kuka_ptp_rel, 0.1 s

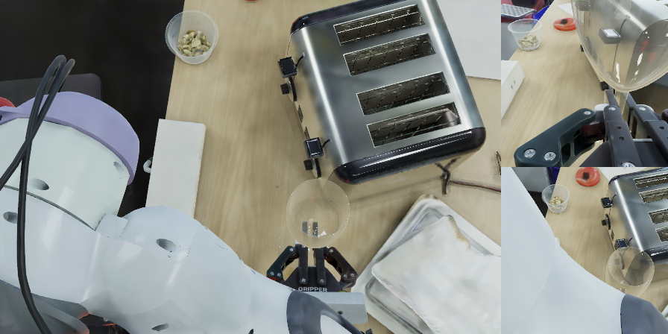R joints -8 41 -21 -114 71 91 22, 518 -30 147, 12 91 -39, 99 -13 1, 10. Camera 415 -174 1153, 2 24 -97, 100 -10 0

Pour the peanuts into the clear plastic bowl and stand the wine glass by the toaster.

PTP_REL {A1 -0.57, A2 1.79, A3 0.48, A4 1.97, A5 0.38, A6 -0.18, A7 0.18}
GRIP(0.0)
